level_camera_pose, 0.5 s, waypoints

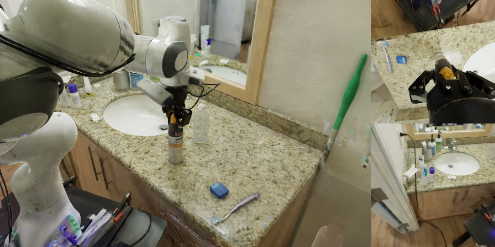R -35 505 727, -2 100 0, -62 -2 79, 47. Camera 650, 0 56 83, 100 0 0
R491626432498600500438498579047

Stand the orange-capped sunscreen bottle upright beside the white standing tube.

R491622431500600500437500578007
